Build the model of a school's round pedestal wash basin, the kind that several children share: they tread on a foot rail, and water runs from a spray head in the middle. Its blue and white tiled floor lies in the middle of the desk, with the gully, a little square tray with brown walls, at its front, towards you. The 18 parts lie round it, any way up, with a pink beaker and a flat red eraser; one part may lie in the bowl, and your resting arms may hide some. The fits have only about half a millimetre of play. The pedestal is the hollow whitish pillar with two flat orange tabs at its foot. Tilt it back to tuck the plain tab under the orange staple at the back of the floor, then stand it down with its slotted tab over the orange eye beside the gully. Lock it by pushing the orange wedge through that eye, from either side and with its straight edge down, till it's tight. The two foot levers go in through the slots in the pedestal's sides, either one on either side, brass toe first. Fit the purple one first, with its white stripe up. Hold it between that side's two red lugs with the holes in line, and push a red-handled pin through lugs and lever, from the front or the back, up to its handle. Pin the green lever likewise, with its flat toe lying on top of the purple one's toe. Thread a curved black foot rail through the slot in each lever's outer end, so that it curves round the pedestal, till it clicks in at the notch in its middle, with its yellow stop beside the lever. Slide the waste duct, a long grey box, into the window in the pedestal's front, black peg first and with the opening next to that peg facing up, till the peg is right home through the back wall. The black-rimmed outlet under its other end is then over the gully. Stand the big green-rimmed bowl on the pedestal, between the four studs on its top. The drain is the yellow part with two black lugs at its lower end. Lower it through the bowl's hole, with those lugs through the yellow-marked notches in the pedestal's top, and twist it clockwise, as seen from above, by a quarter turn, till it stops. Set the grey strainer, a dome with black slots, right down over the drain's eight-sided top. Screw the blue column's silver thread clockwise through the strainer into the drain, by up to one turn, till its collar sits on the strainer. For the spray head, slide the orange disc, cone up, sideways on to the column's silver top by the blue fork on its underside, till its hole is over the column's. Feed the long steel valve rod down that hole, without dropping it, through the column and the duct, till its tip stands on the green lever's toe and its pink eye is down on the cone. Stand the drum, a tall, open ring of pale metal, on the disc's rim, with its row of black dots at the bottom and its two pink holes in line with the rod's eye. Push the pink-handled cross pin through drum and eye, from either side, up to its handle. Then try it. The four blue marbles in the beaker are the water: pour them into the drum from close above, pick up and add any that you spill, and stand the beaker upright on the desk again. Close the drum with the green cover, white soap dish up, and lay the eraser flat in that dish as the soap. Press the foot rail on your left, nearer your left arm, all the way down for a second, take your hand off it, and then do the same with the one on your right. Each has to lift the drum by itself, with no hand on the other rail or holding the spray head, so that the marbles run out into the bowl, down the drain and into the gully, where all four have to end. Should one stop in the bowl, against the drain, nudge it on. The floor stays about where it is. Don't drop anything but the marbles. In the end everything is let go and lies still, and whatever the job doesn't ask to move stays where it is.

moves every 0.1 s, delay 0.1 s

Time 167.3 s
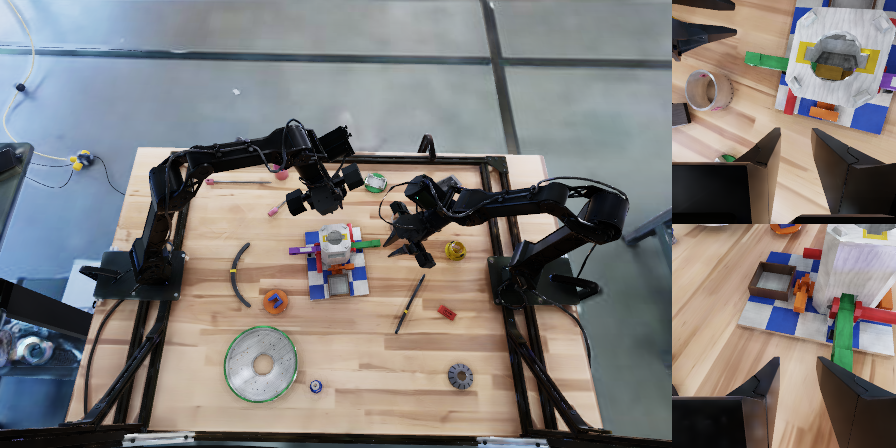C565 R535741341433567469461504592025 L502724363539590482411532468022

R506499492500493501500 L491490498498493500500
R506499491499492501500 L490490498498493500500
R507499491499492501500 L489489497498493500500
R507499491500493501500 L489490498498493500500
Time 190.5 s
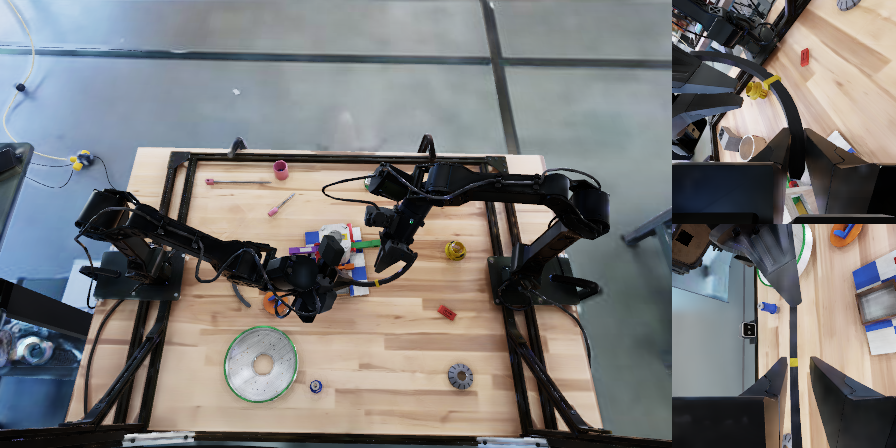C565 R526706320454564438502571571015 L511714313584554512465569437010

hold
hold
hold
R504496502502500502500
R507491502502499504500
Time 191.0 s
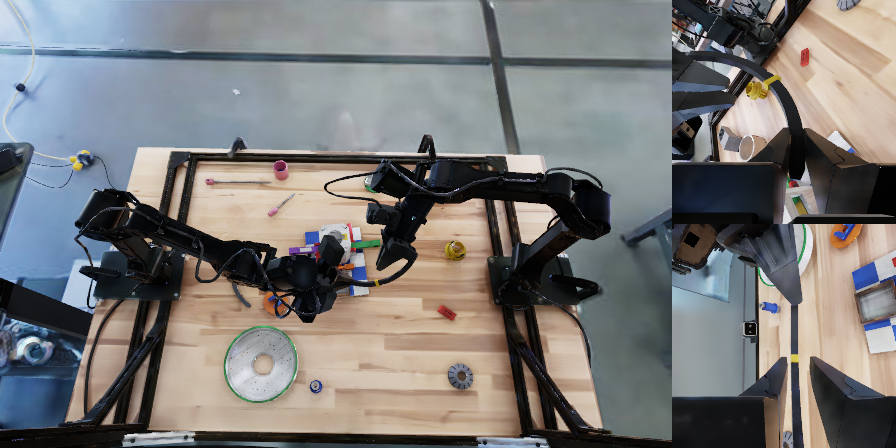C565 R526706319454564438502570571015 L511714313584554512465569437010

R507490503502499504500
R510494501504499503500
R513497499506500503500
R514498499507500504500
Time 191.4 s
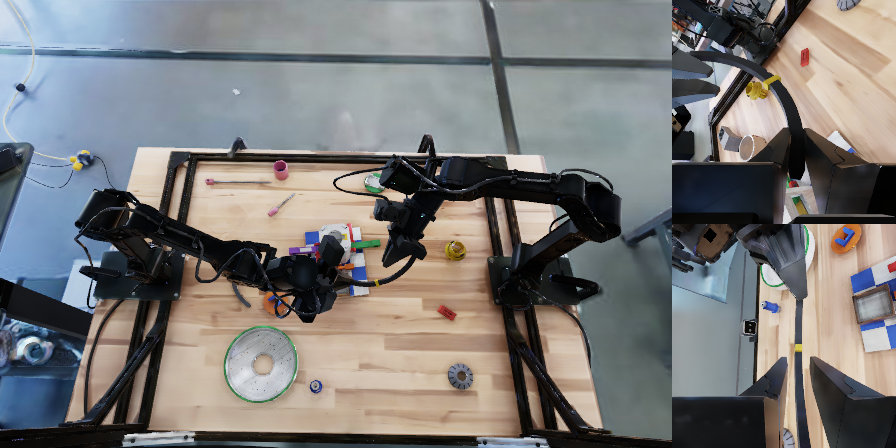C565 R530703320452565441498566575015 L511714313584554512465569437010

R515499500506500503500
R510499500504500502500
R508504500505502500500
R509508499506503500500
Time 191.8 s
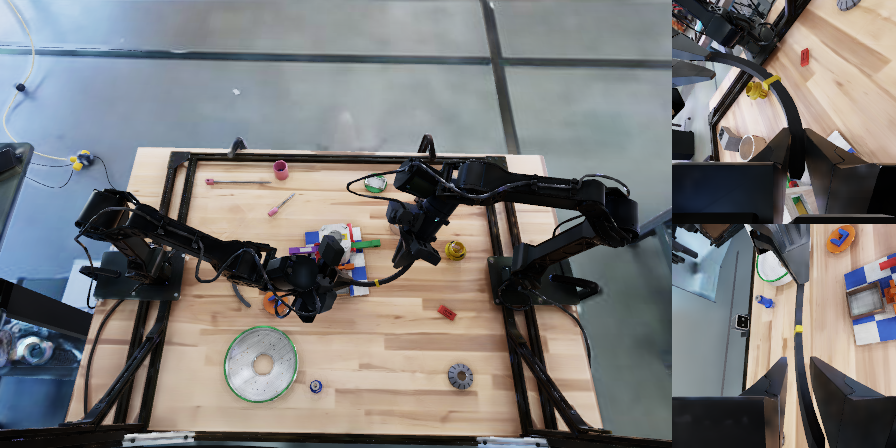C565 R534703319449567446496561579015 L511714313584554512465569437010

R511511499507504499500
R512510499506504499500
R511509499507504499500
R509511501506504500500 L499500502499500500491
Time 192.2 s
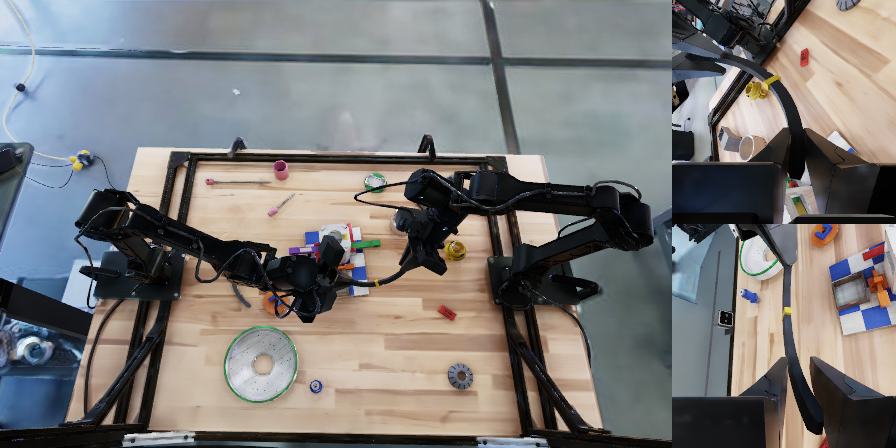C565 R539707319448573456502553585015 L511714313584554512464569437010

R508513501506505500500 L498500503497500500491
R508514502506506499500 L497500504496499500491
R508514502506506499500 L497500503496500500491
R508513503505505499500 L497500503497500500491
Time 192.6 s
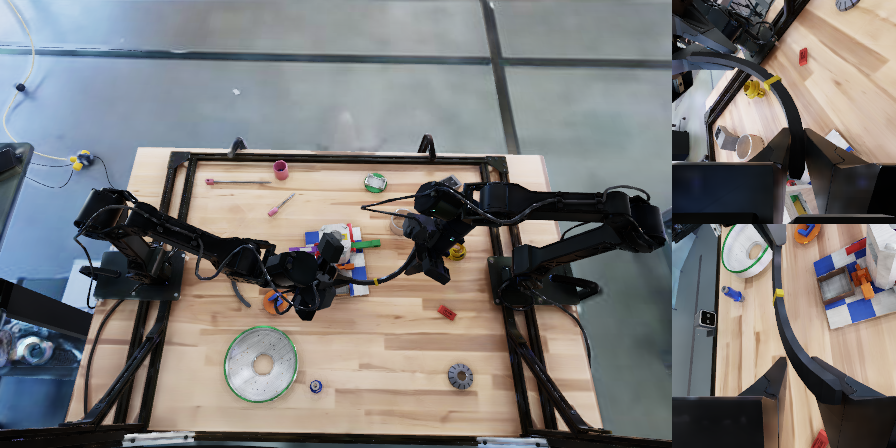C565 R542712319446577466509545589015 L510713315583554511465567435010

R506512503505506500500 L496502505495499500491
R505512504505507501500 L494504506492499500491
R505514505505508501500 L493505507491499499491
R505514504505507500500 L493505506491499499491
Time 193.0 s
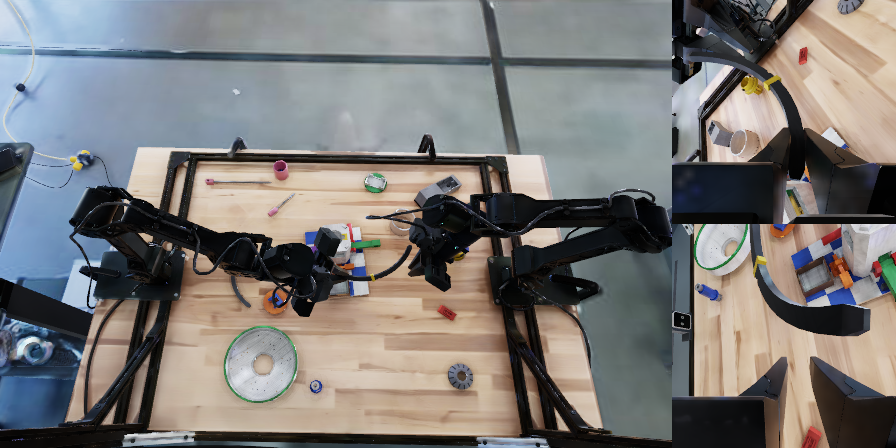C565 R545717321443579476516539591015 L508715317583555506465560428010

R504510503504505500500 L495504505494500500491
R504509504503506501540 L495507504493500500491
R503510506503508502540 L495511504492499500491
R503513506504509502540 L494514504491499500491
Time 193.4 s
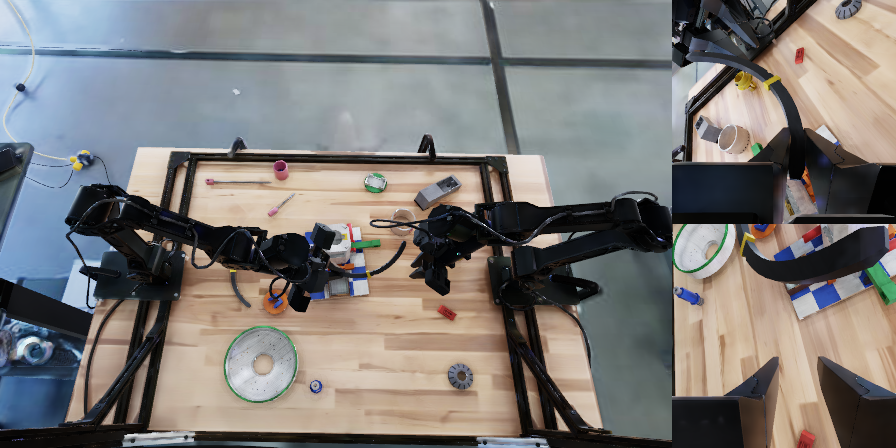C565 R546721322441579486524534591046 L506717319583555502466553422010

R503512506504509502534 L495513504491499499491
R503508504503506501522 L497509503494499500491
R502507505502505501510 L497510502494499500491
R501508506502506502500 L496512501493499500491
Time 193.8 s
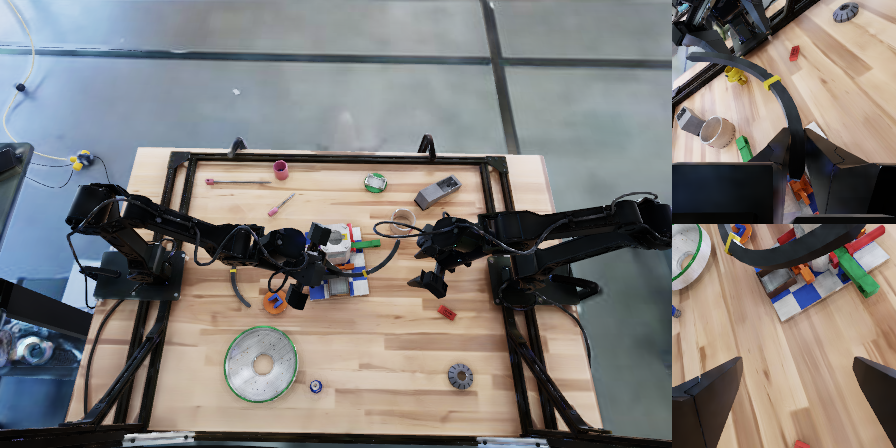C565 R548725324439579495532530590078 L504721320583555498468545417010

R502510506502508503500 L496515502492499500491
R502509506503508503500 L496516501492499500491
R502509505502507502500 L496514501493499500491
R501508507502507502500 L496513501492499499491
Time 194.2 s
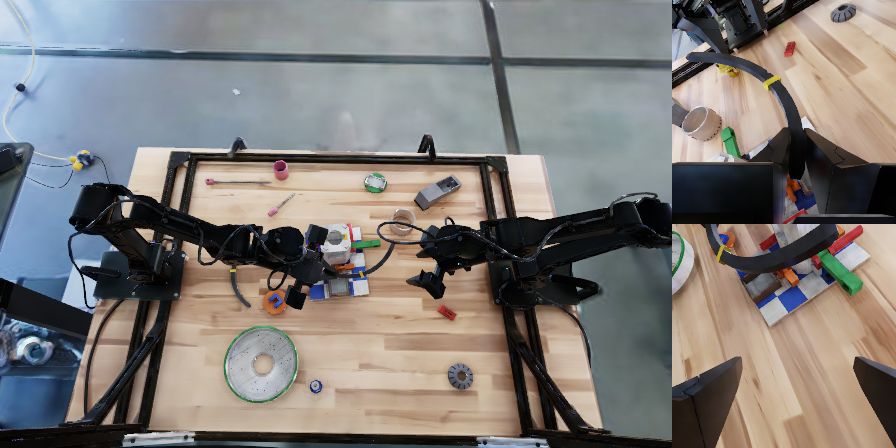C565 R548729326436577504540528587079 L503727321584554493469536412010

R500508507502508503500 L496513500491499499491
R500508507502509503500 L495515500491499500491
R500509508501509503500 L495515500491499500491
R500507506501506502500 L496512501494499500491
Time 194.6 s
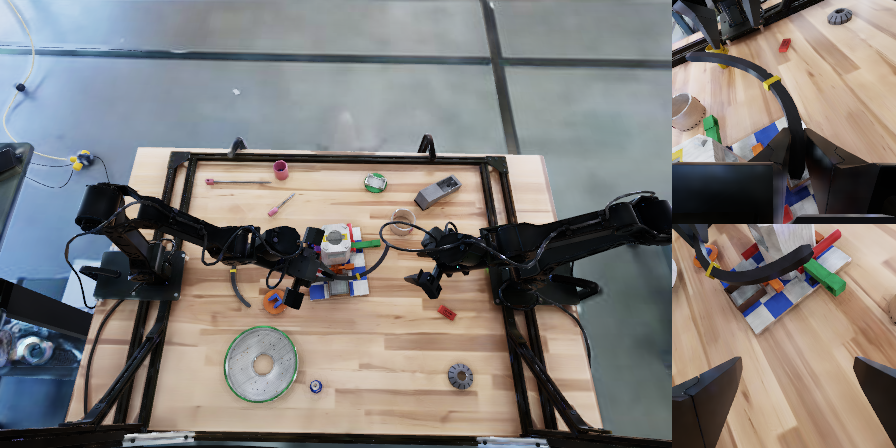C565 R549732329434574514549528583079 L501732321584553488471525408010

R499507506500506502500 L496511500493499500491
R499508507501507502500 L495513499491499500491
R498508508501508503500 L494514498490499500491
R498507508500507503500 L494512498491499500491
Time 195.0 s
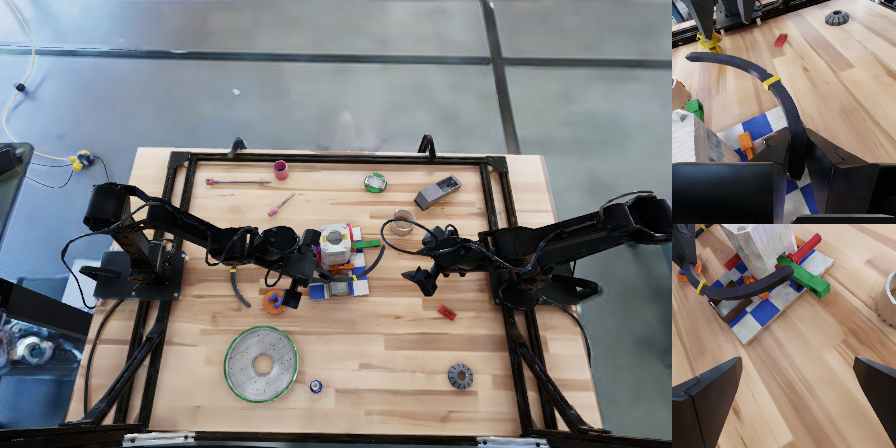C565 R548735332433572521555528578079 L499737321584551484472515405010

R499504504500504502500 L497507499495499500491
R498504503500504501500 L497507499496499500491
R496503504500504500500 L496509499495499500491
R496504506499505500500 L496509499494498500491
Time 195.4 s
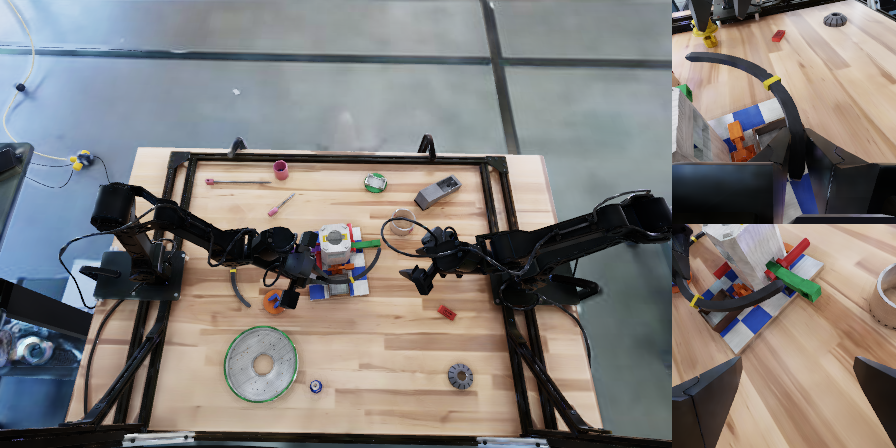C565 R547737334434570525560530575079 L498740320585550481474508404010

R497504505500504501500 L497508499494498501491
R498502503 L498506499496499501491
R498502503500502500500 L500506499498499500491
R497503503 L501507499499498500491
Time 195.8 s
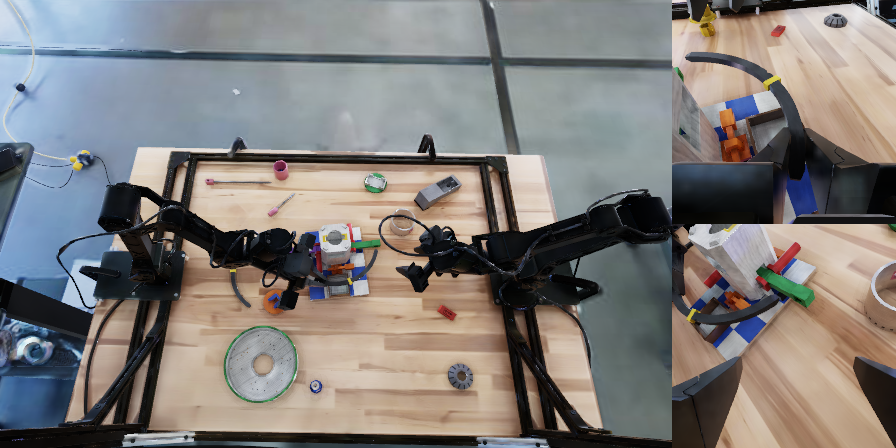C565 R547738335434570528562530573079 L497742320585549480476502403010

R496502503499502500500 L502505500499497500491
R497502502 L501506500499497500491
R497502502 L501506499
R498501502 L501504500500498500491
